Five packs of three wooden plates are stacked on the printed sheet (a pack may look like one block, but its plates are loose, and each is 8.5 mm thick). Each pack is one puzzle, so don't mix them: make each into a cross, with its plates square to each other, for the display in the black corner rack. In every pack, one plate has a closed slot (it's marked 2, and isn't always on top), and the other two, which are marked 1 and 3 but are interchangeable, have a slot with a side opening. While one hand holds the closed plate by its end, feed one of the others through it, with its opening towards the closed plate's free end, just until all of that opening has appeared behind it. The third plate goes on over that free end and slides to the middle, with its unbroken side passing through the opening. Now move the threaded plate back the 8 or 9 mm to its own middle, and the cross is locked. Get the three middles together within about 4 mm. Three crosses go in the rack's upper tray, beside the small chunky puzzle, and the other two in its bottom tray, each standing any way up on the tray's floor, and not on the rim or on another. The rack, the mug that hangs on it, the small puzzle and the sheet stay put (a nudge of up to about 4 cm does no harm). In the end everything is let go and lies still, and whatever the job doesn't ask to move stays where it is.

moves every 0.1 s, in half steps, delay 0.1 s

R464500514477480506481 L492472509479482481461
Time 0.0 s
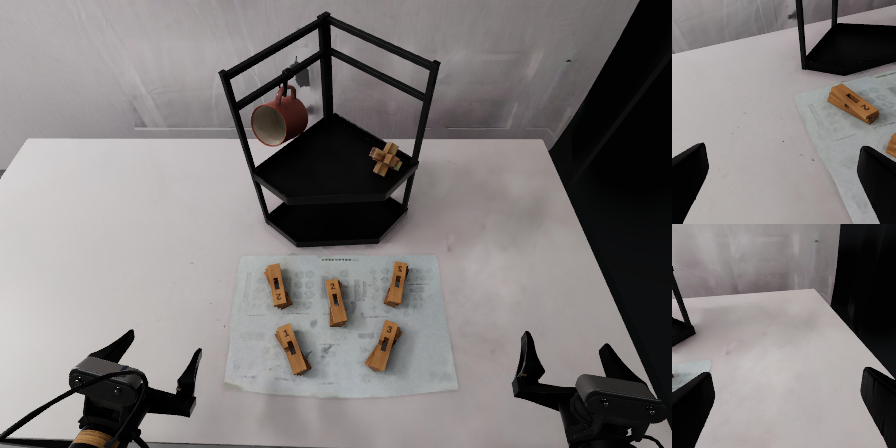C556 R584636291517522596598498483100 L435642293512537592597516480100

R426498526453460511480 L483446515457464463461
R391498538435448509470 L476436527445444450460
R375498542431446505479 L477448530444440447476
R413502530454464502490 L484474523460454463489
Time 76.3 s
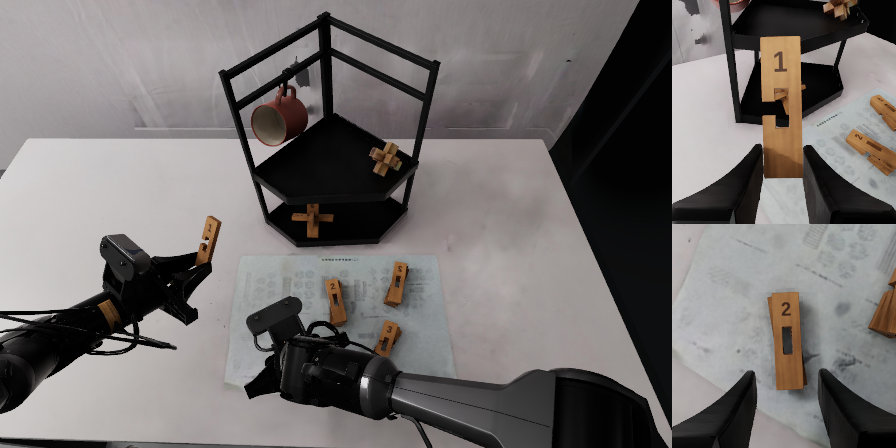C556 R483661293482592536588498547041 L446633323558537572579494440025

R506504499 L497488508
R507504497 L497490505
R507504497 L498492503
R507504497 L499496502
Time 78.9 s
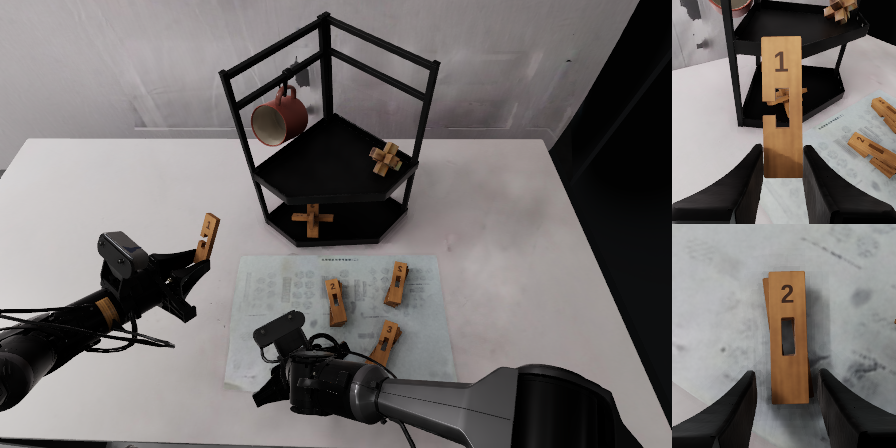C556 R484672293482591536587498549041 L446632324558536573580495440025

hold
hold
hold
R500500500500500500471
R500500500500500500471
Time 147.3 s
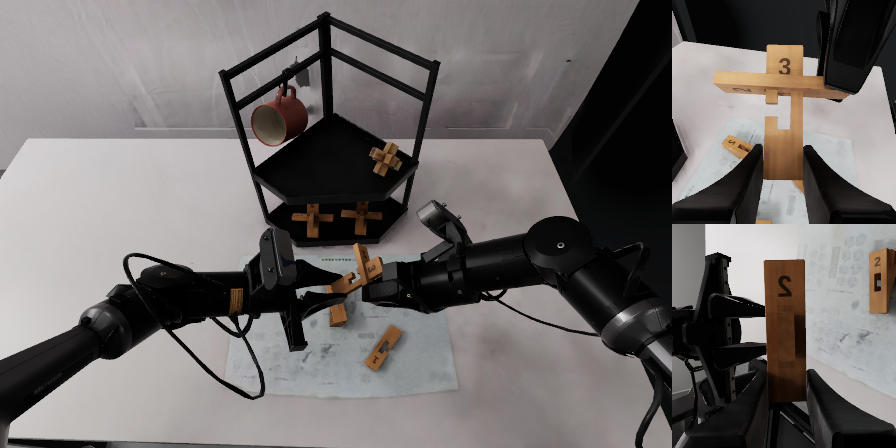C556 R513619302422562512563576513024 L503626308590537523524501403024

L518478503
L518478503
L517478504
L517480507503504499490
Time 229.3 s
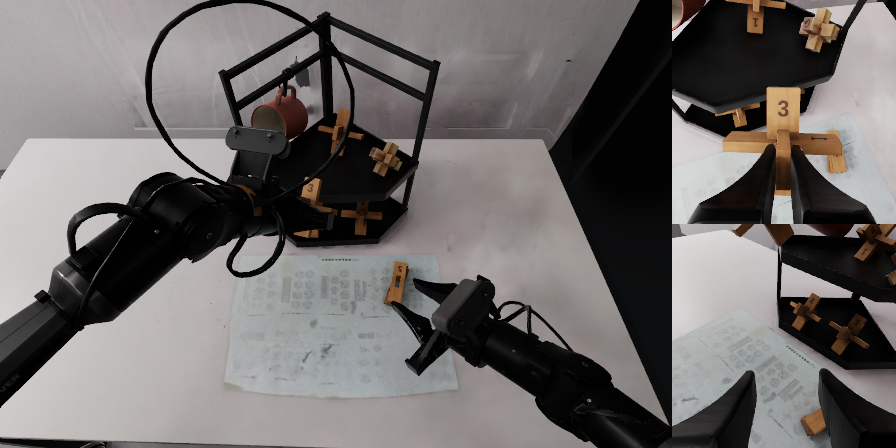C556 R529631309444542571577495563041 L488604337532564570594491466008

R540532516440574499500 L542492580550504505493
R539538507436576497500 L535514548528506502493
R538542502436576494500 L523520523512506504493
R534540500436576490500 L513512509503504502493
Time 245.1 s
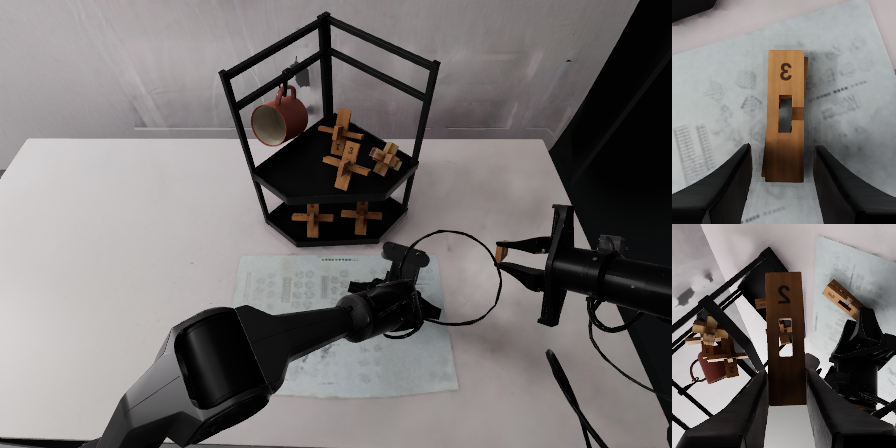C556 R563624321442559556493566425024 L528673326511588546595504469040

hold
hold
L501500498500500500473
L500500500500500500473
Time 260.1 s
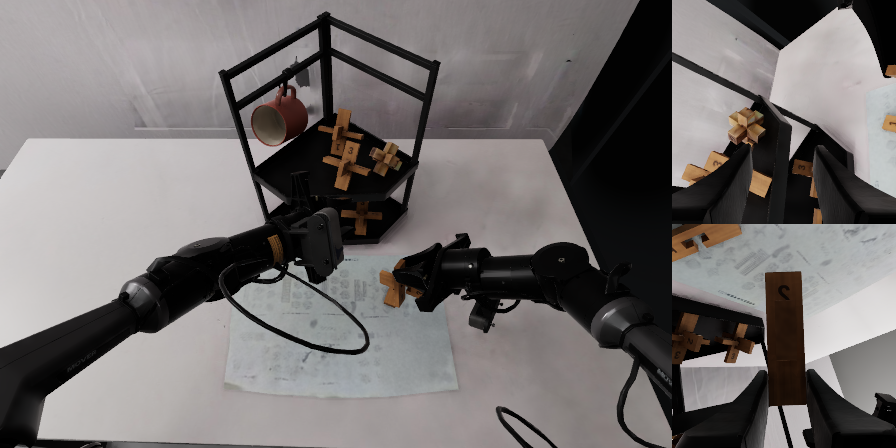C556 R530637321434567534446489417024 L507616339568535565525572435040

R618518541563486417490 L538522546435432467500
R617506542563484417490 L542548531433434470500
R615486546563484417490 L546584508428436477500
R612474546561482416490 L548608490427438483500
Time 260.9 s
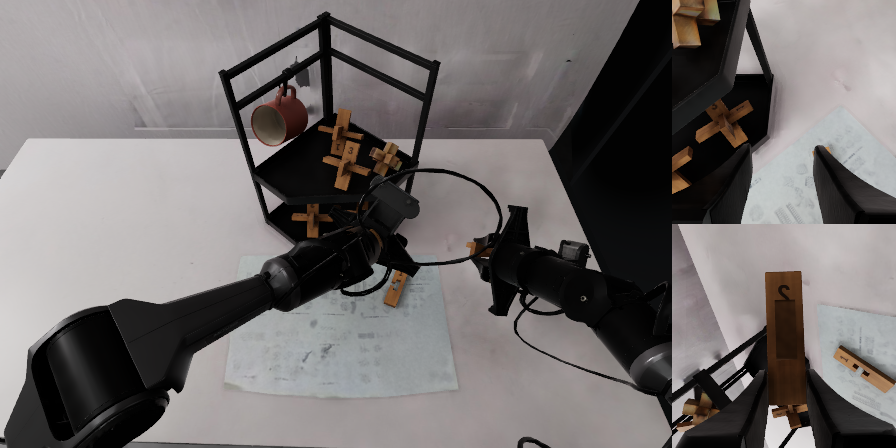C556 R562635330484571569491569428024 L524640338532572561581513442040

R562408531559472415490 L523636428453460509500
R549400527559470415490 L512624448470472508500
R533396518558470413490 L504578473485486504500
R522394513558470413490 L498536492495492504500
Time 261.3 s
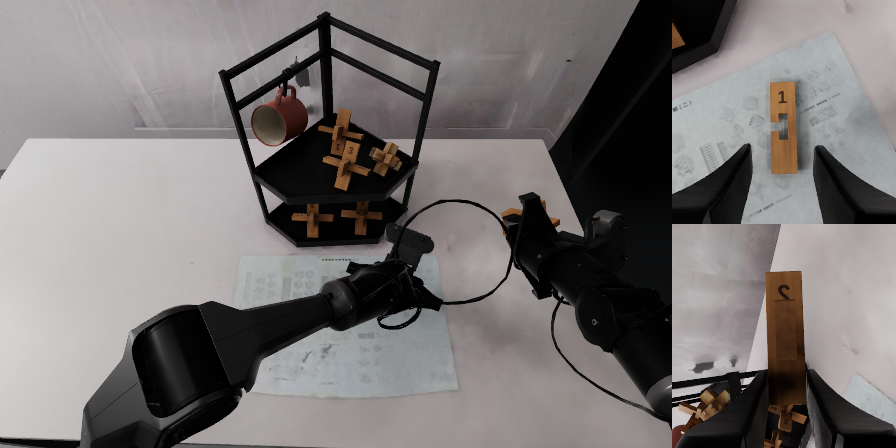C556 R572622335499548588541580456024 L528664326517588545591503459040

R507392505556468412490 L497510501
R494392498556466412490
R478396490554464411490 L496502502
R464402482553462413490 L496502502
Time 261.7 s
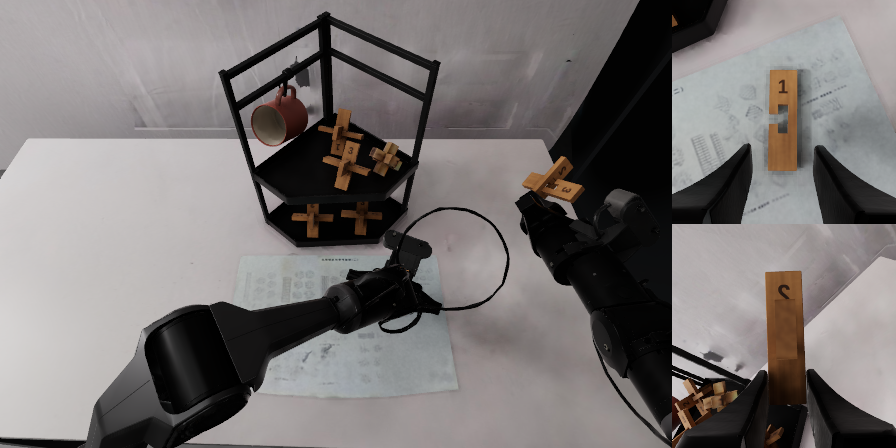C556 R574607335499522597580559487024 L528665326517588545592503461040

R446414472551462413490
R436422465551460413490
R429436455549458412490
R421446450546456413490
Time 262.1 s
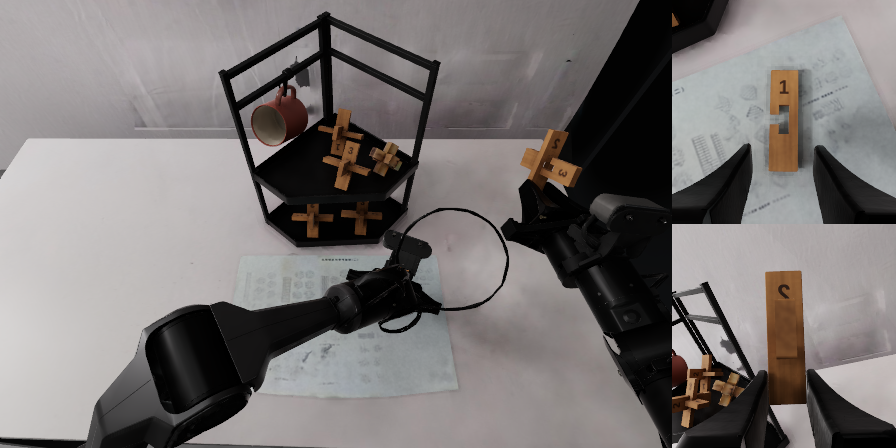C556 R568597331486503599597522513024 L528665326516588545592503461040

R413466439544454412490
R408480433542454412490
R406500425541452414490
R409516420538452414490
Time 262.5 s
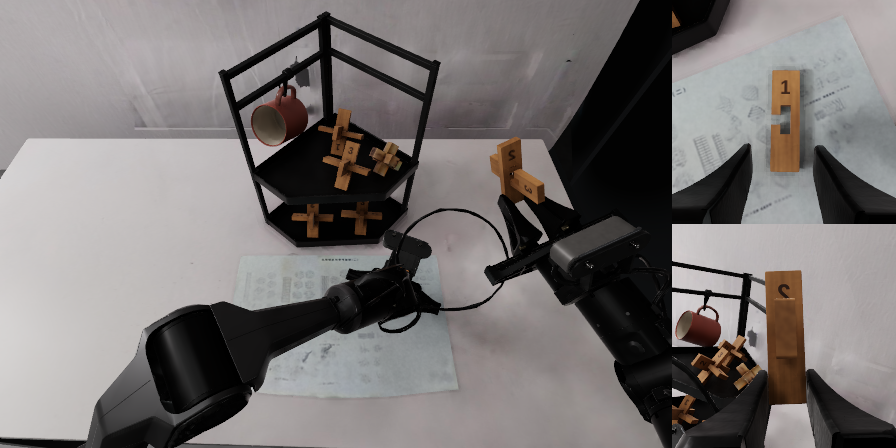C556 R554591321458494591586465537024 L528665326516588545592504461040

R438516442526464442490
R464508468514478469490
R485500487505490489490
R490496493504496498490
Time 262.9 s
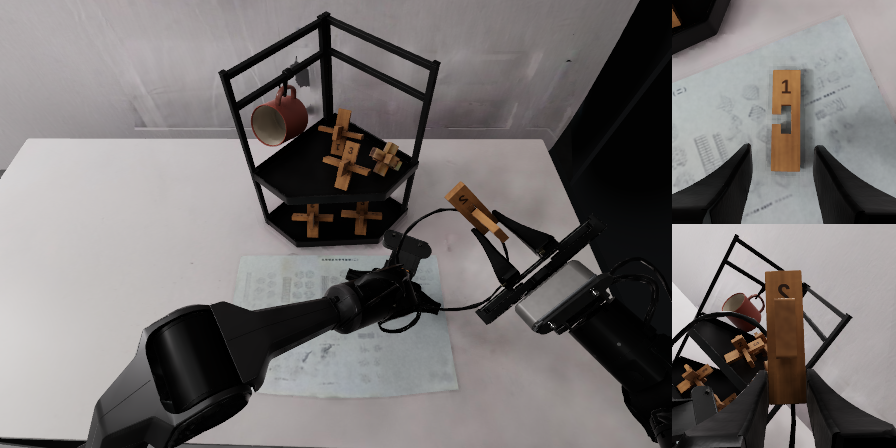C556 R547594315445498583568441544024 L528665326516588545592504461040

R492494494
R493494495
R495494497
R497496498
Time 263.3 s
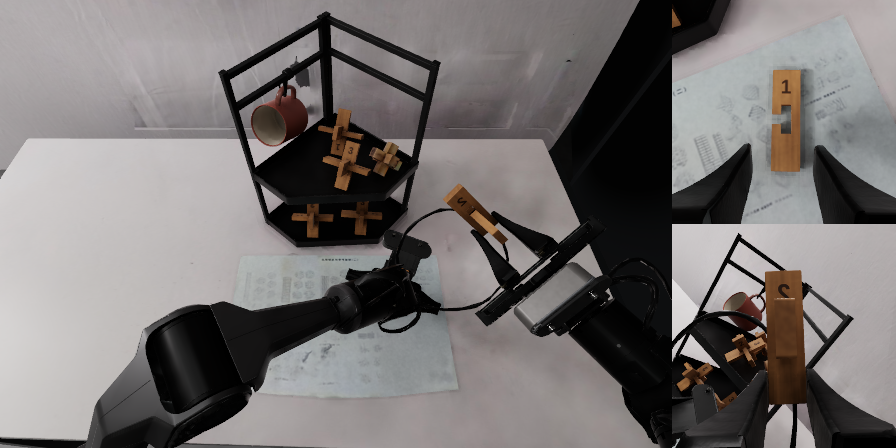C556 R547594315445498583568440543024 L528665326516588545592504461040

R497496498
R497498498
hold
hold
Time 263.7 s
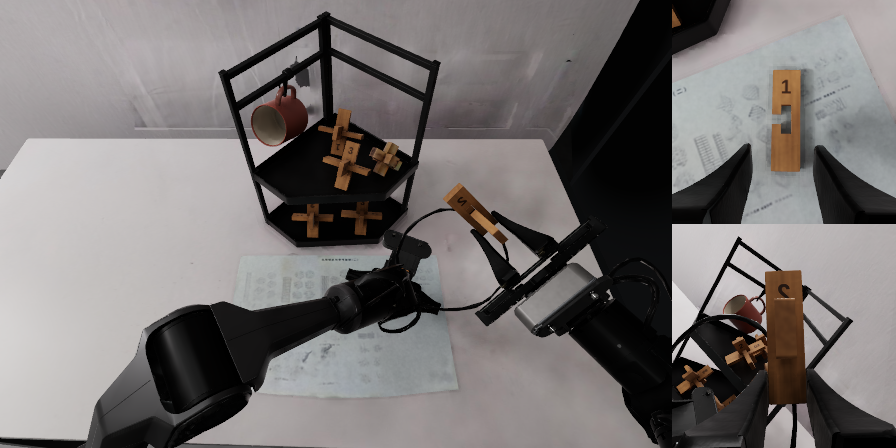C556 R547593314444497583568441543024 L528665326516588545592504461040

hold
L503516499
L503530499
L503534499
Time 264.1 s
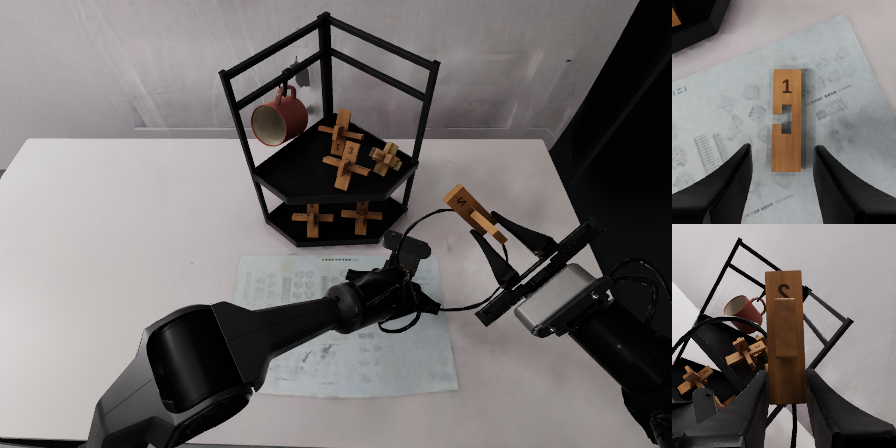C556 R547593314444497583568441543024 L528667326515588545592504461040

L504534498
L504530498
L504524498
L503522495
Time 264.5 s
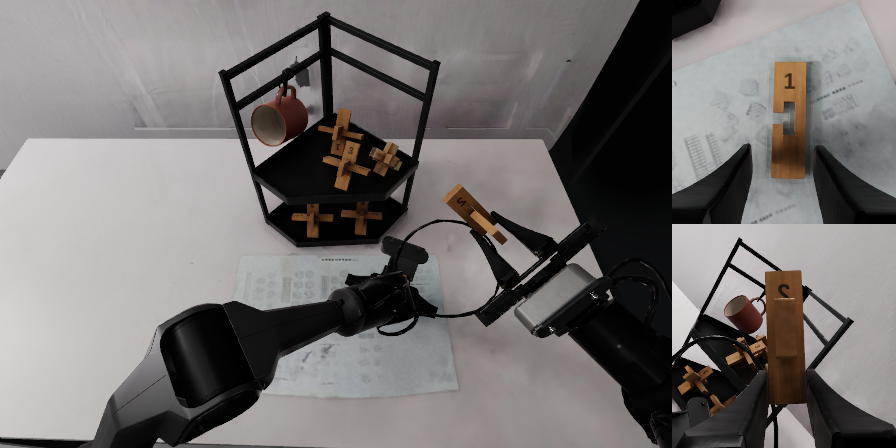C556 R547593314444497583568441543024 L527671327514588545592505462040

L503520495
L503520495
L505520496
L504516498
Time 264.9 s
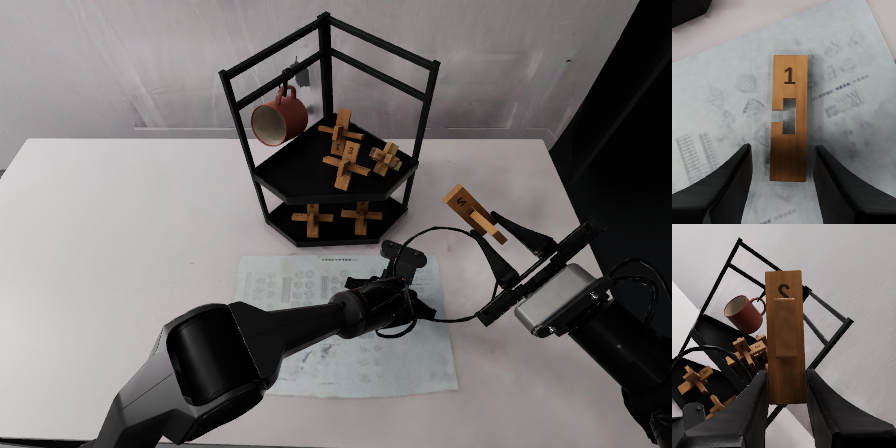C556 R547593314444497583568441543024 L527674326515588546592504462040

L502512497
L502506497
L502504497
L502504497
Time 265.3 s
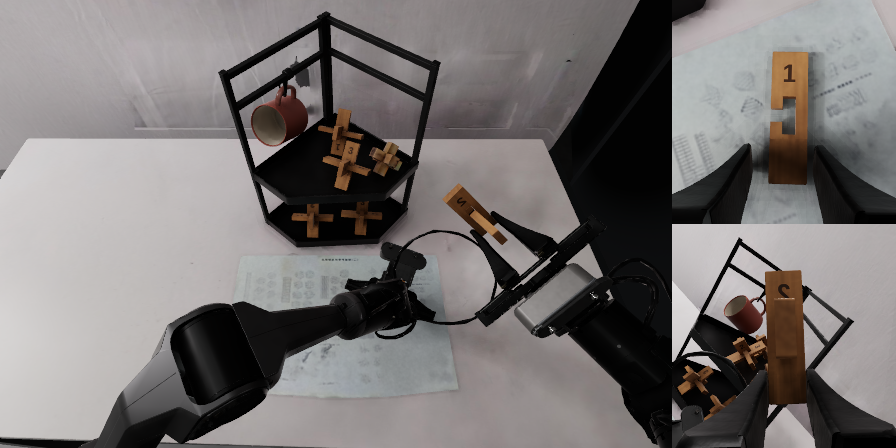C556 R547593314444497583568441543024 L527675326515588546592504462040

L502504497
L502504497
hold
hold
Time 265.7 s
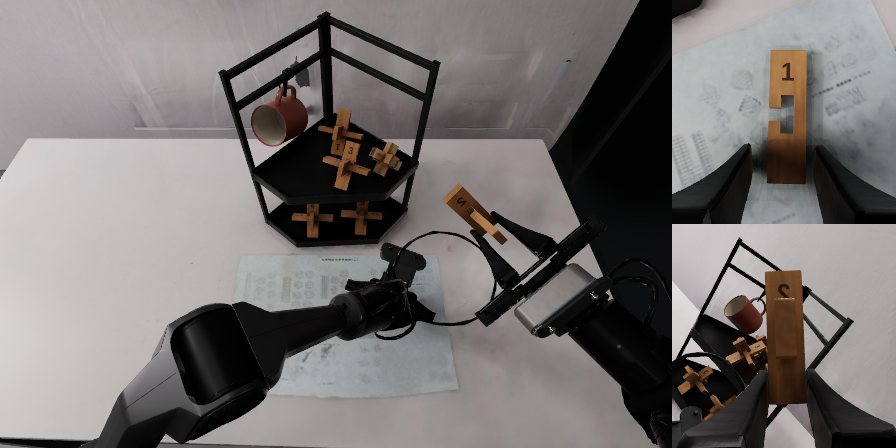C556 R547593314444497583568441543024 L528675326515588545592504461040

hold
hold
L500500500500500500473
L500500500500500500473
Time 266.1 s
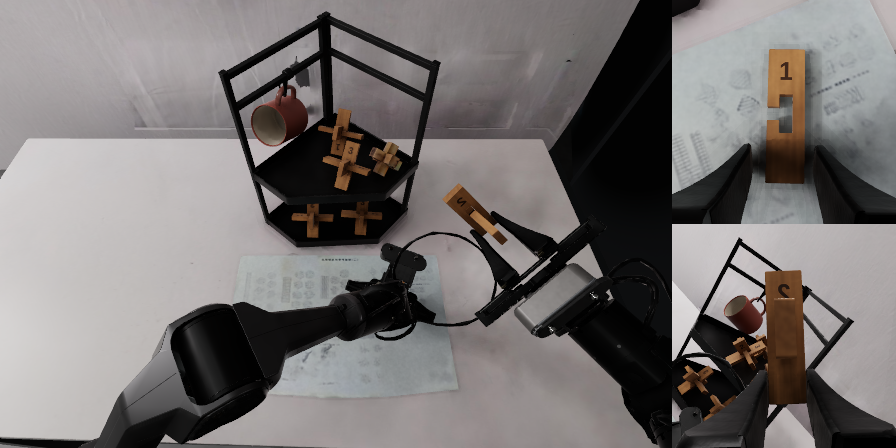C556 R547593314444497583568441543024 L528675326516588545592504461028

L500500500500500500485
L500500500500500500489
L500500500500500500489
L500500500500500500489
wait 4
L498468499
L497434498498500499490
L471394482492498490490
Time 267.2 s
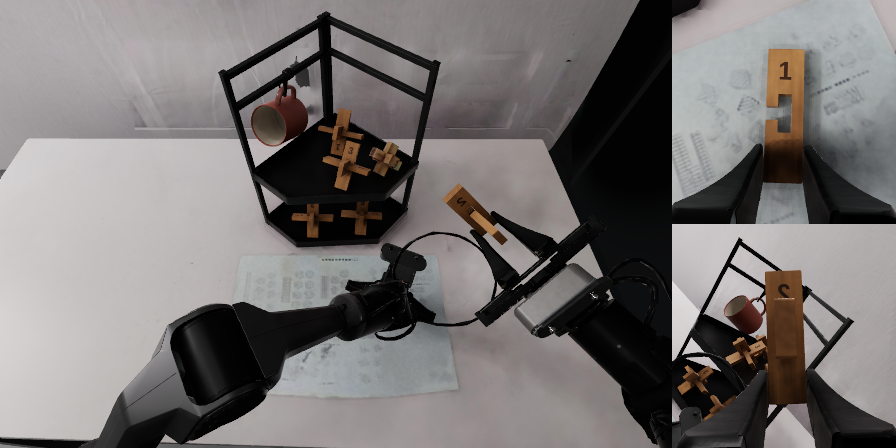C556 R547593314444497583568441543024 L528674326515588545592504460024

L451362469487498481490
L430350456483498471490
L418352450482498466490
L411356443486498461490
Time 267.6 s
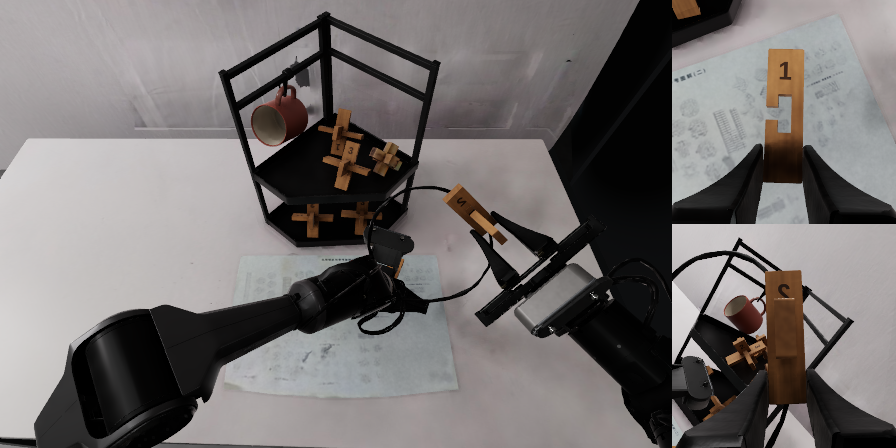C556 R547593314444497583568441543024 L518651319527588539592489462024

L412356441491498457490
R452540503483478503490 L414356438499498453490
R406580505467456509490 L415356436504498449490
R374610493455444512490 L415356436513498446490
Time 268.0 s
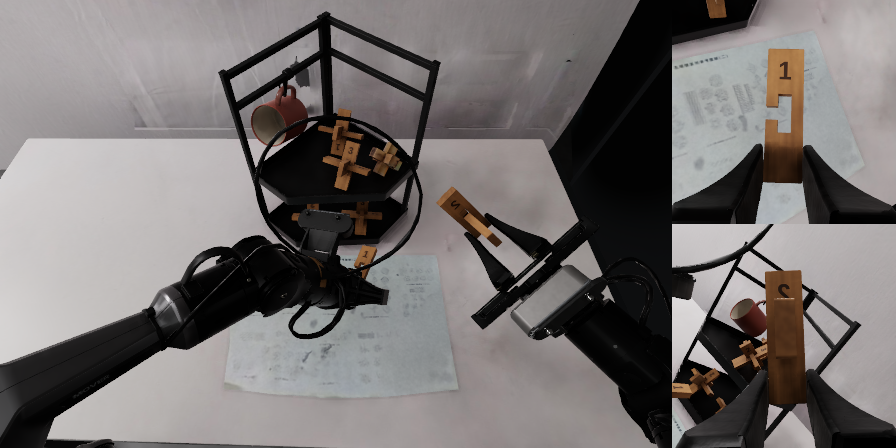C556 R540597314436500577563444554024 L503627310547580537587465464024

R368622484450442512490 L417354437520498443490
R370622463453446509490 L443388448521498452490
R373618448454448507490 L470422459522498462490
R418580460469466503490 L500468476514498476490
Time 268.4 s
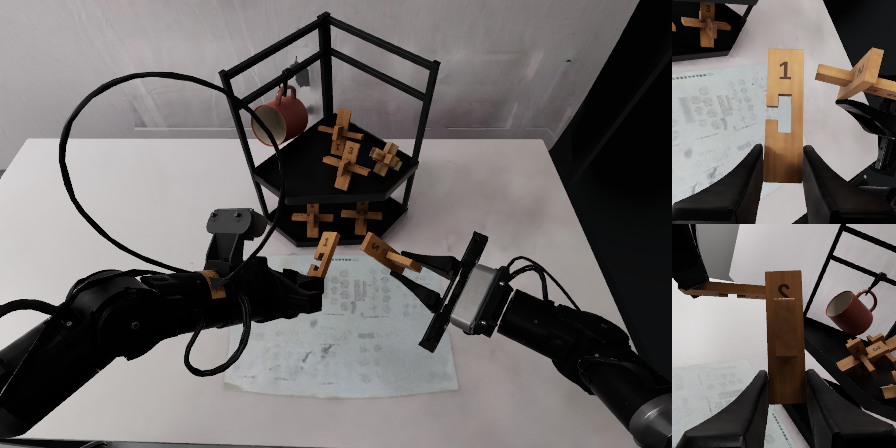C556 R520616311416514553546465582024 L492610302564562545577448462024

R460536480484484501490 L517494490509498487490
R491510496496496502490 L519498496505500493490
R497504501 L512494501
R499504502 L502494504
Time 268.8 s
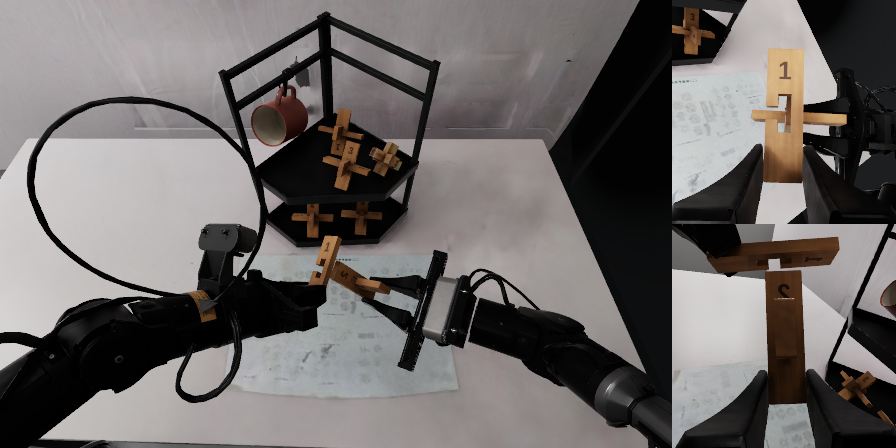C556 R513623307411518542537474589024 L494608299568556547573444460024

R499506502 L502494504
R499504502 L502494504
L502494504
L502496504
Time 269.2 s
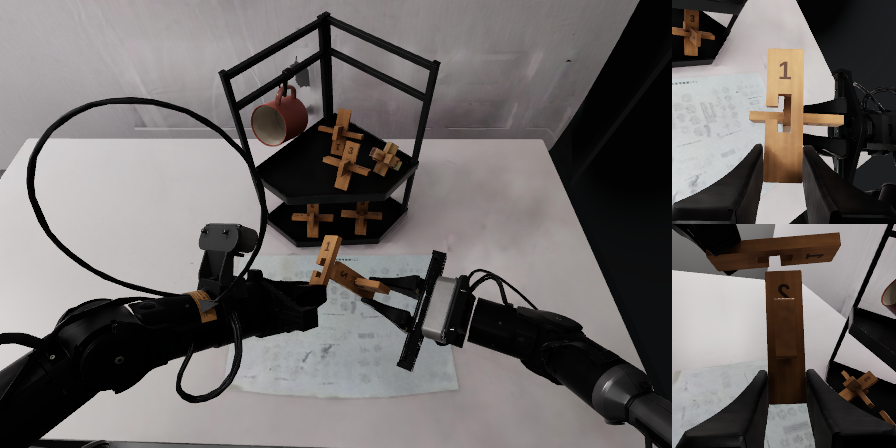C556 R513623307411518542537475589024 L494608299568556547573444460024

L501496503
L502494501
L502496501
hold
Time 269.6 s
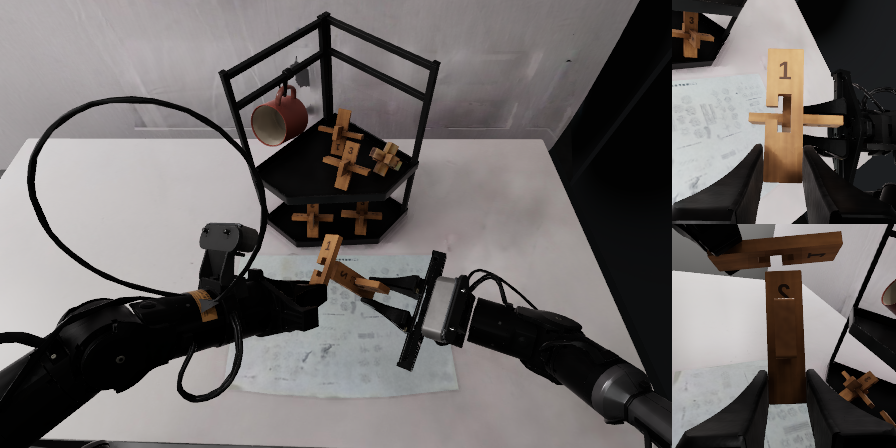C556 R513623307411518542537475589024 L494608299568555548573445459024

hold
hold
hold
hold
hold
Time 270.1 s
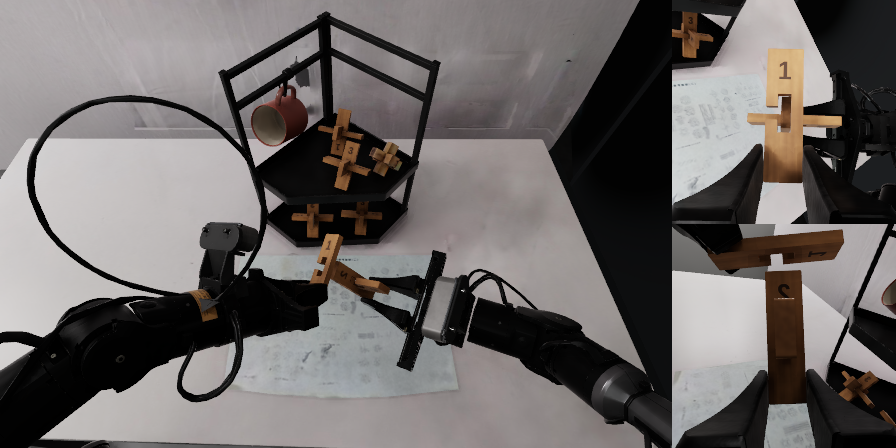C556 R513623307411518542537475589024 L494608299569555548573444459024

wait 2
L503508499
L504514501500504500490
L507518500
L508522498
L507522497
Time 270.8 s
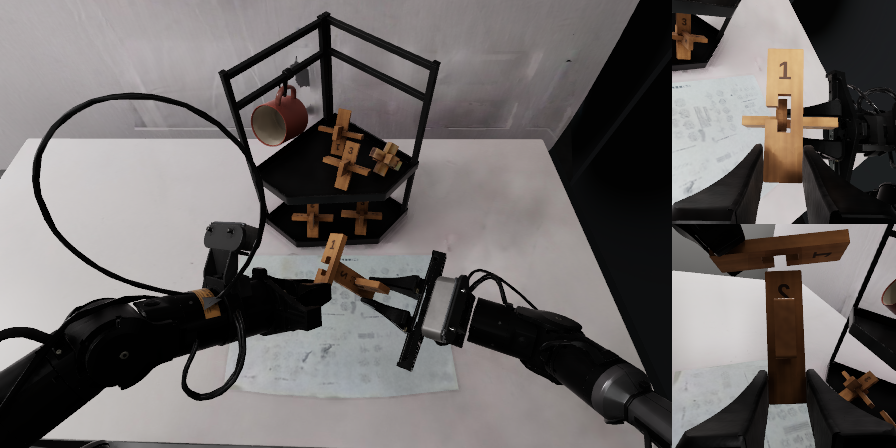C556 R513623307411518542537475589024 L496609300570554547571444458024

L504518498
L505514496
L507512497
L506508502
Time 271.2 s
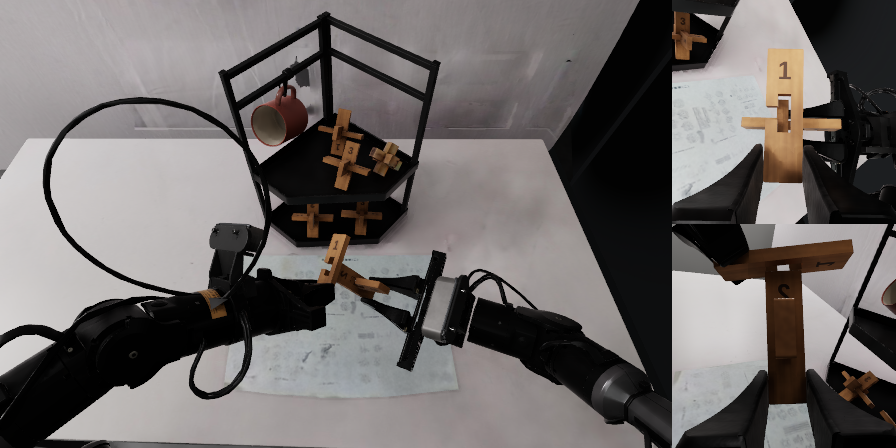C556 R513623307411518542537475589024 L497609300570554547571444458024

L507504505
L505504503
L503506499
L501508498
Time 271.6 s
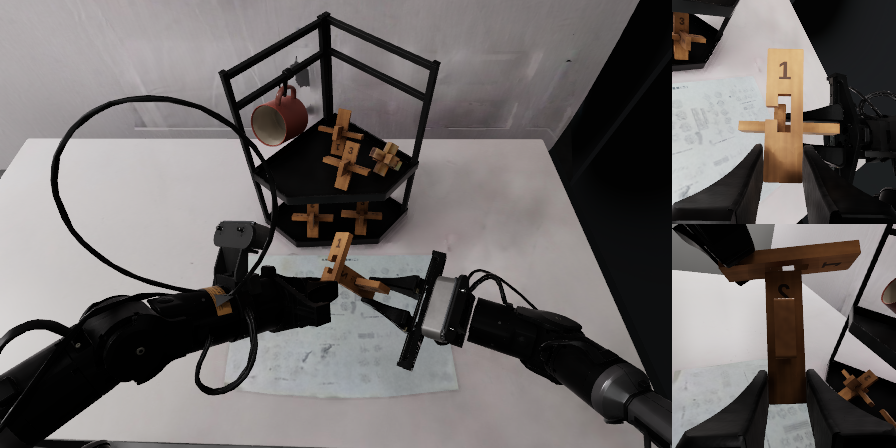C556 R513624307411518542537475589024 L498609301570554547571444459024

L501508498
L501506498
L501506498
L499506497
L499506497
L501506496
L499506497
L499506497
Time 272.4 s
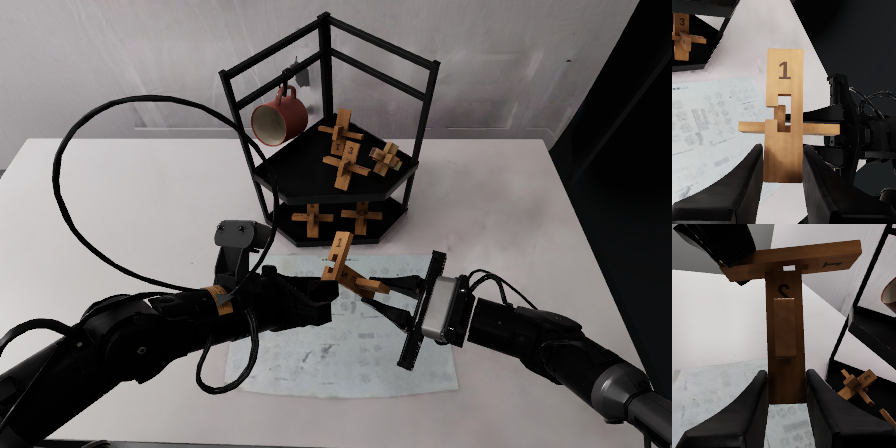C556 R513624307411518542537475589024 L498609301570554547572444458024

L499504497
L499504497
L499504497
L499504497
L499504497
L501504498
L501504498
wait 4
L496498499
L491490499
L486494495
L483498493499502502490
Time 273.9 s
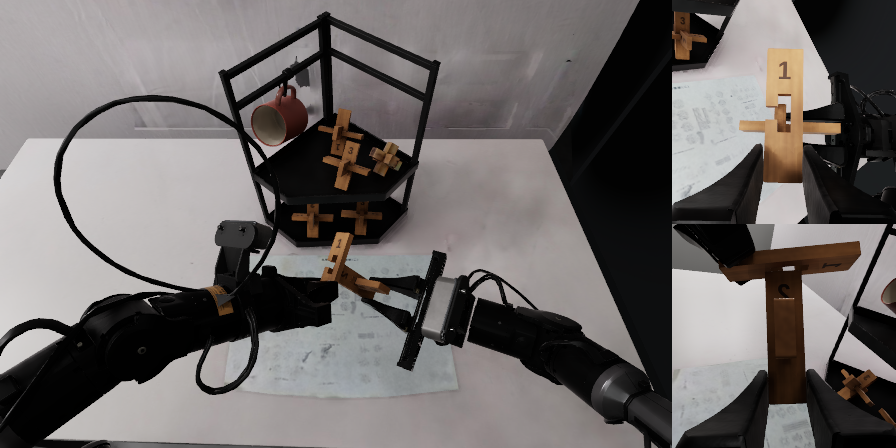C556 R513624307411518542537474589024 L497610301569555547572445458024

L483498493501504503490
L484500491
L487500494
L492502494
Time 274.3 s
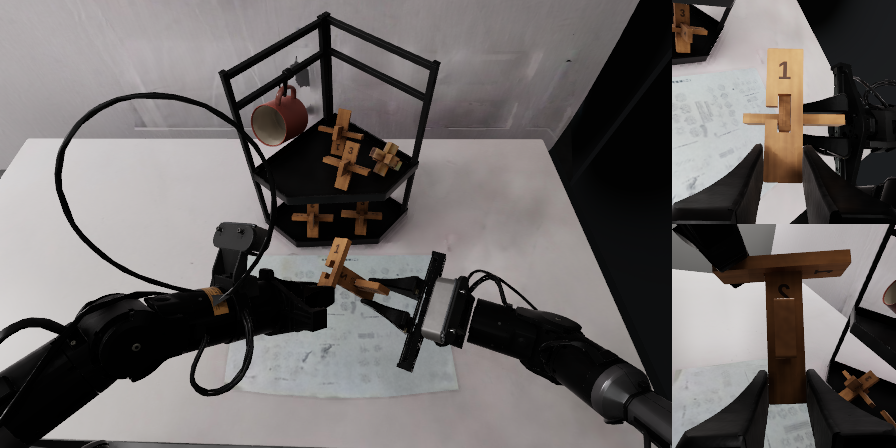C556 R512624306411518541536474590024 L496611300570556544572446457024

L497506498
L496504499
L496504499
L494502498
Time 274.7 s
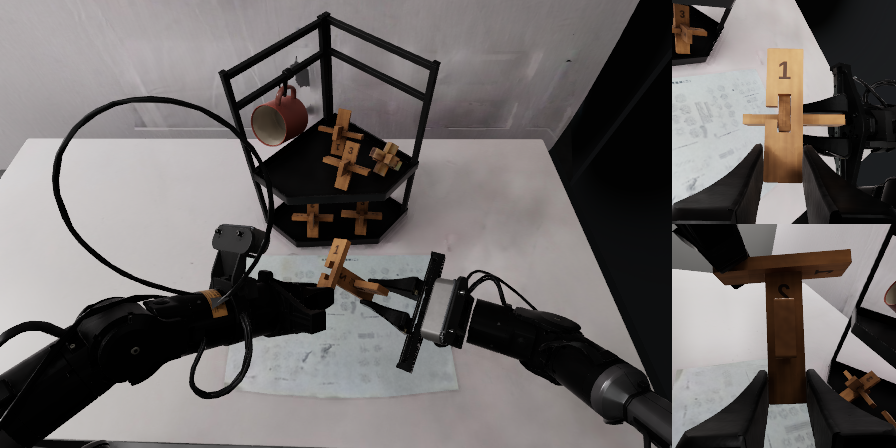C556 R512624306411518541536474590024 L496611300570556545572445457024

L494502498
L494502498
L494502498
L494502498
L496502499
L496502499
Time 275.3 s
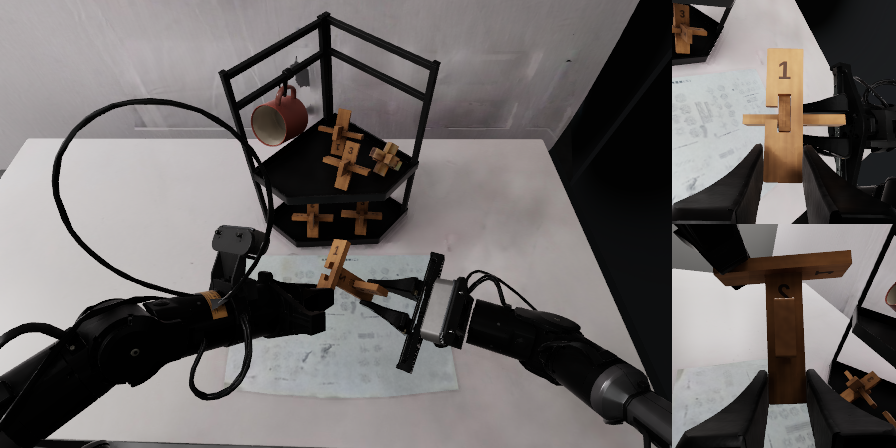C556 R512624306411518541536474590024 L496611299570556545572445457024

L496500502
R502498504
R502498504
R502500504
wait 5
L500500500497500501490
L502498501495502504490
L502494504494502505490
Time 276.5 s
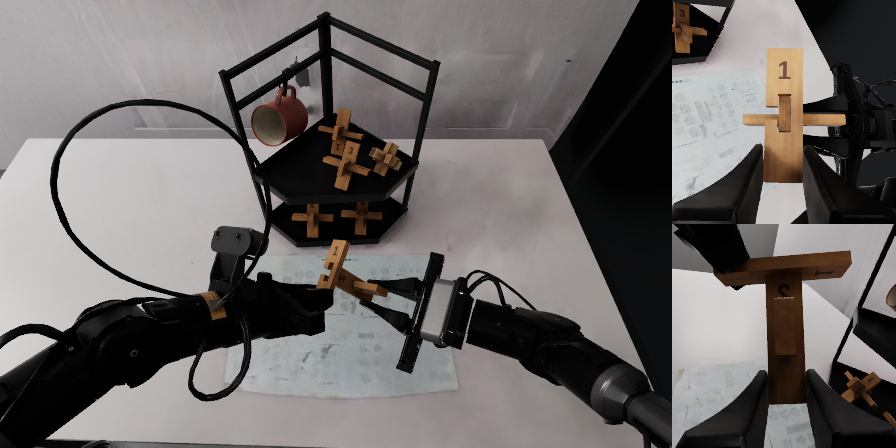C556 R512624306410518540535474590024 L496611299570556545572445457024

L503494507494502505490
L505496506495502504490
L504498505
L504498505
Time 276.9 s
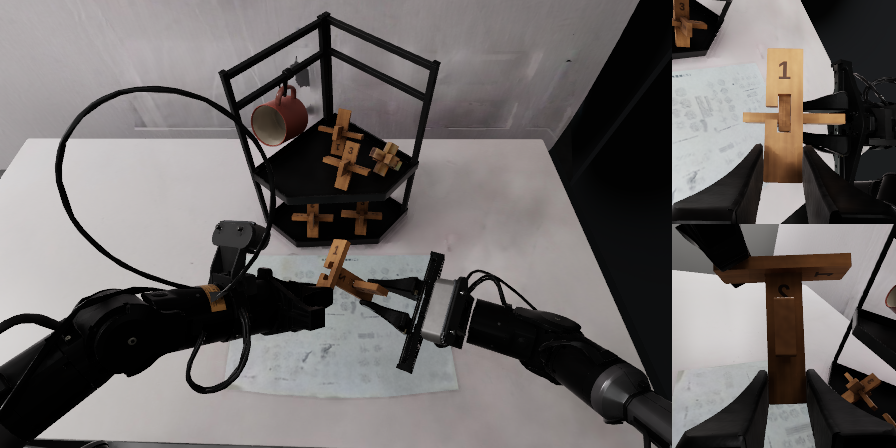C556 R512624306410518541536474590024 L496610299569558542572445458024

L504498505
L504498505
L504498505
L503500502
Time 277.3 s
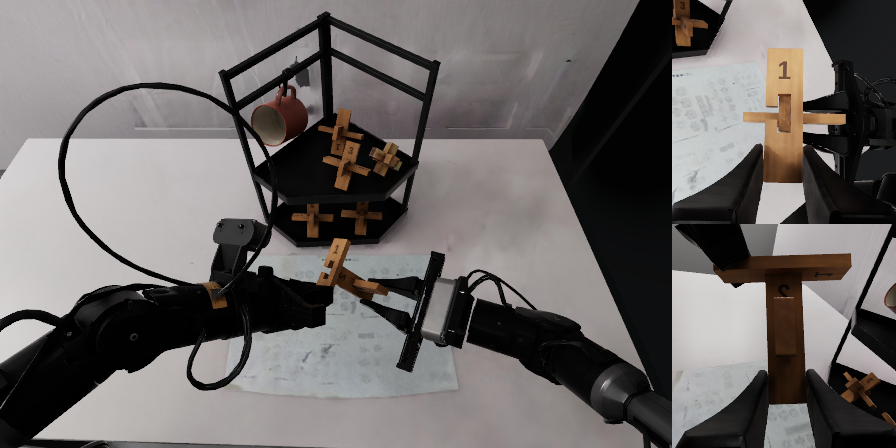C556 R512624306411518541536474590024 L496610300569559542572445458024

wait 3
L498500499
hold
L499502497499502502490
L501504498
L504508498
L508512498
L510516500
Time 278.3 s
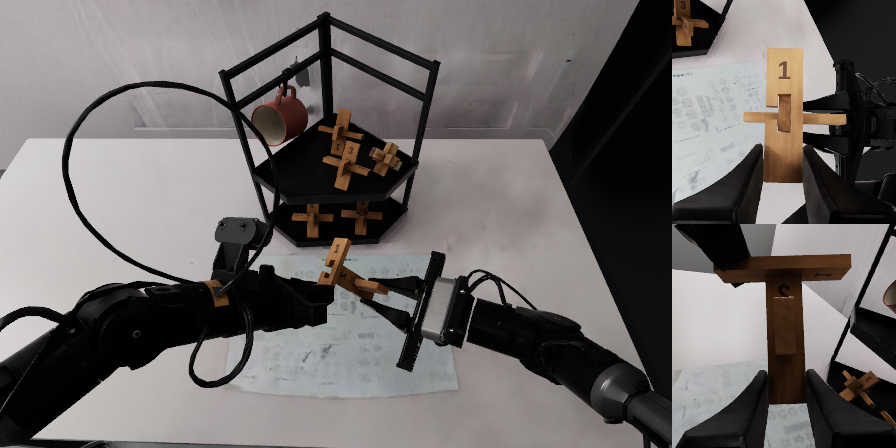C556 R512624307411518541536474589024 L496611300569560542573445458024

L511518498
L511518498
L511518498
L513518499
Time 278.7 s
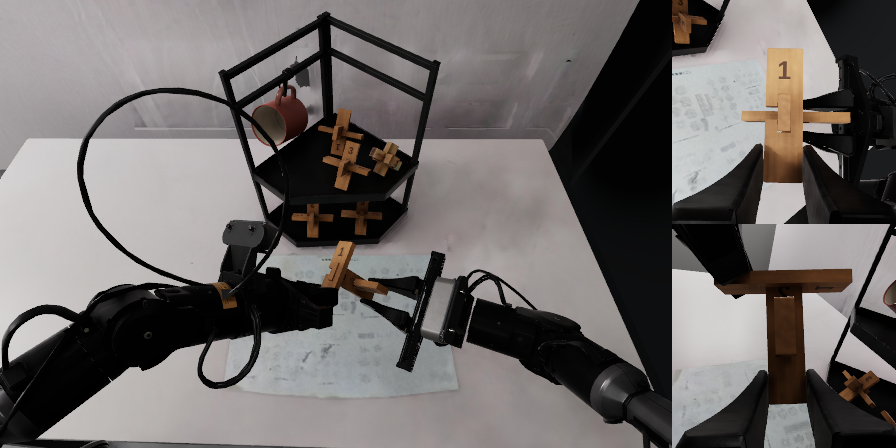C556 R512624307411518541536474590024 L498613300568560541573446457024

L513518499
L510516500
L510514500
L512514501
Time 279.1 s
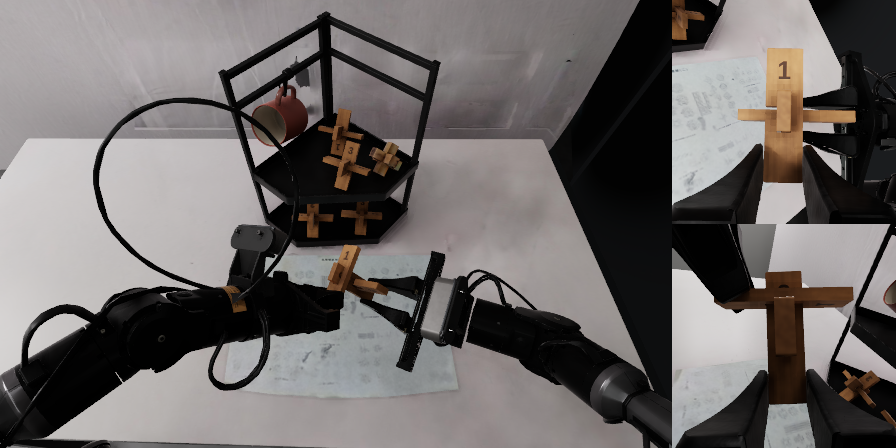C556 R512624307411518541536474590024 L500615300568560541573446458024

L510514500
L510514500
L512514501
L510514500
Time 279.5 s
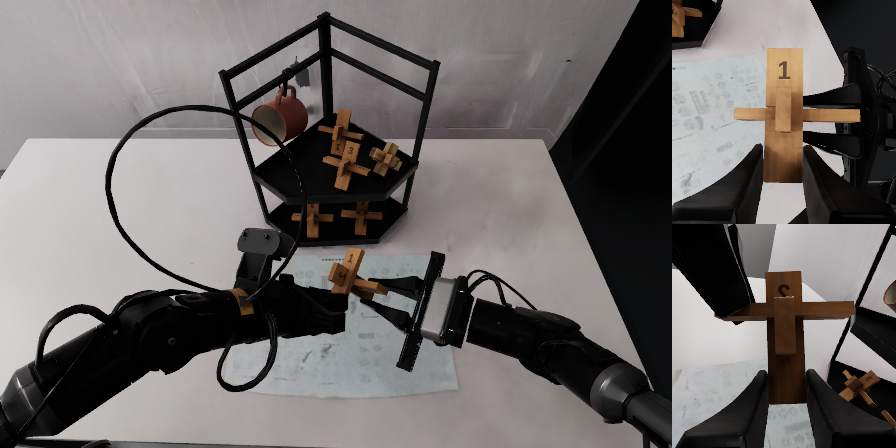C556 R512624307411518541536474590024 L501617300568561541573446458024

L512514501
L512514501
L513514502
L509510501
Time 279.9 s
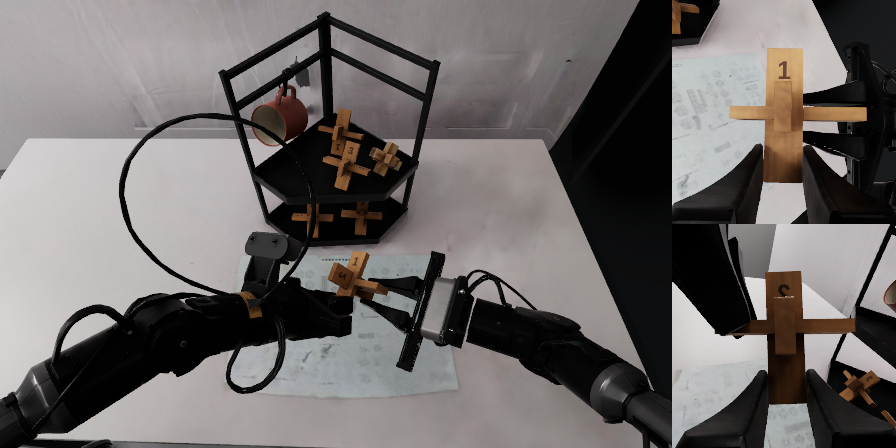C556 R512624307411518541536475590024 L503619300568561540573446458024

L504506501
hold
hold
hold
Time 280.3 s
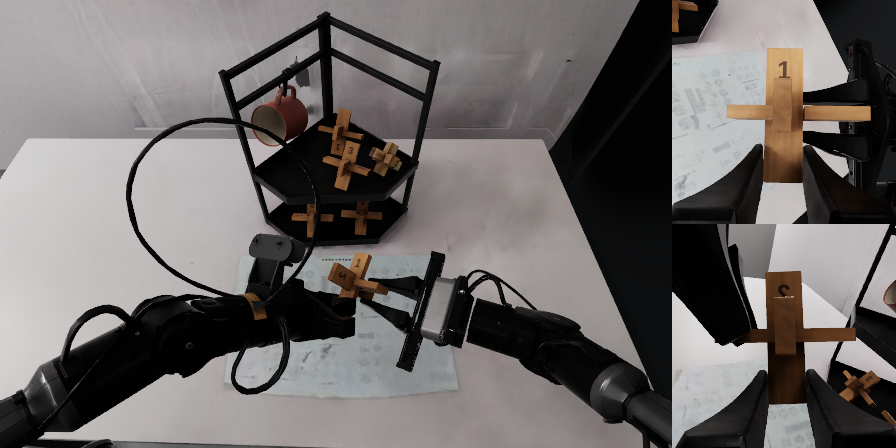C556 R512624307411518541536475590024 L503620300568561540573446458024

L502502501502498497540
L502500501502498497540
L502496504502498497535
L504484508503498495515
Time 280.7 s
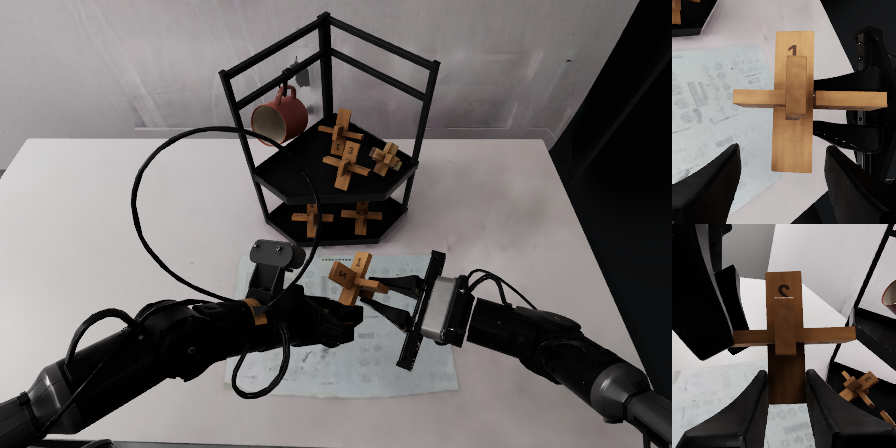C556 R512624307411518542537474589024 L503622299568562540574447458066

L504484508503498495500
L503486507
L503488507
L502490504
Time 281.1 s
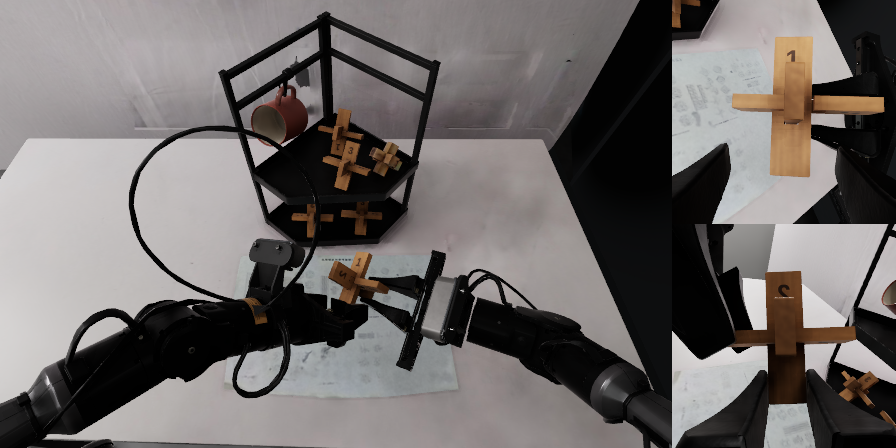C556 R512624307411518542537474589024 L503622299568561540573446458070

L504488501502502497531
L504488498502502494531
L511492498501502496517
L517496500
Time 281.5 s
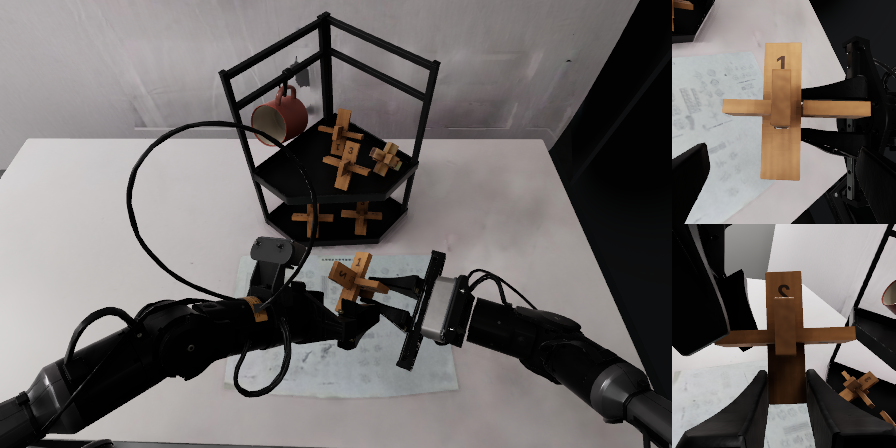C556 R512624307411518542537474589024 L505620299570559540571444457099

L519494515495506504500
L519492528487510508500
L517494531482516512500
L514498529481518513500
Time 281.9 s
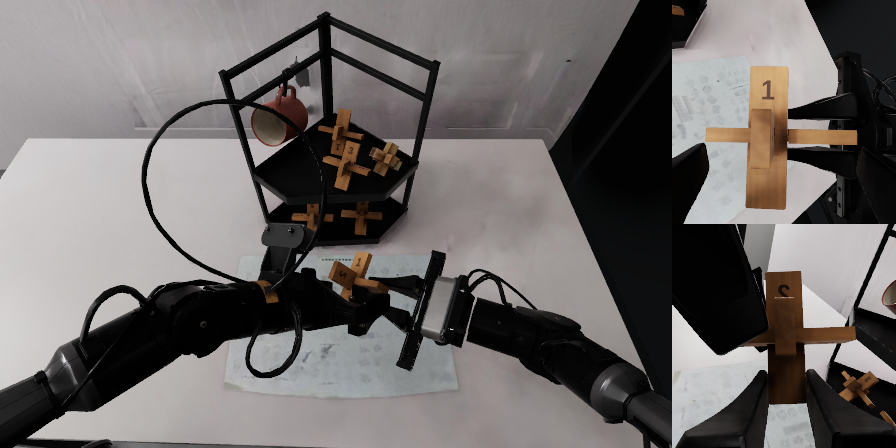C556 R512624307411518542537474589024 L508617304570562536571444457099

L503508517485514511500
L494514505491508506500
L484518501495504504500
L483518503
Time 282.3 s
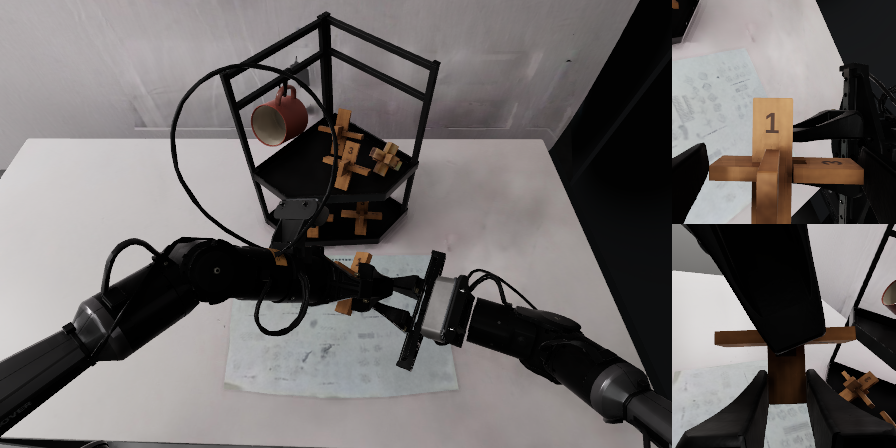C556 R512624307411518542537474589024 L509617308570565530571444457099

L483524500495504504500
L482526497493504503500
L486524495495502504500
L490522493495502504500
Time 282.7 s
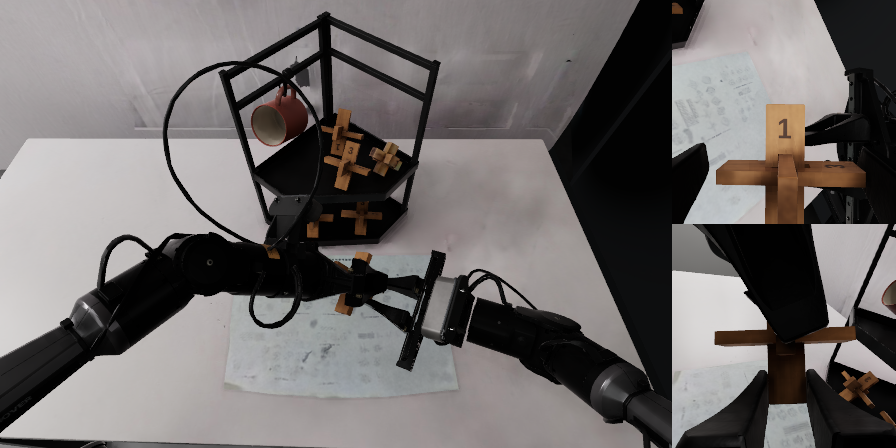C556 R512624307411518542537474589024 L507618309570565529570444456100

L491520492495502504500
L493520493495502504500
L496510488495502504500
L501500484495502504500
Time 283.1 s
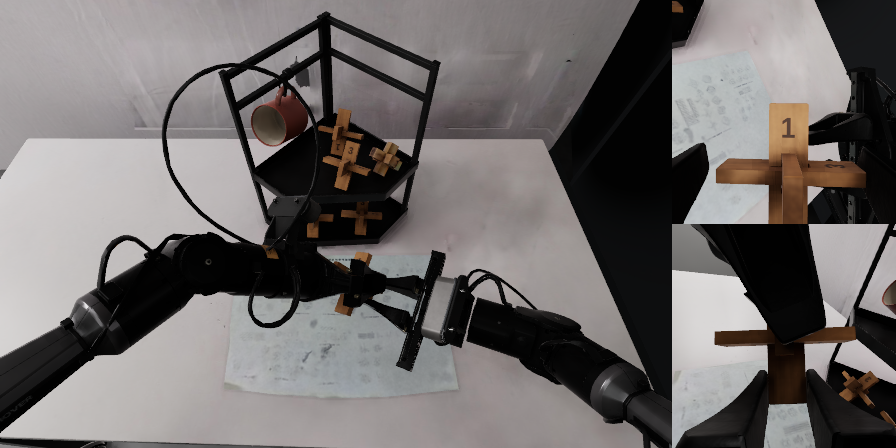C556 R512624307411518542537474589024 L507618309571565529570444456100

L490484483482512512500
L478470487472522519500
L472466488477520516500
L470474487486512510500
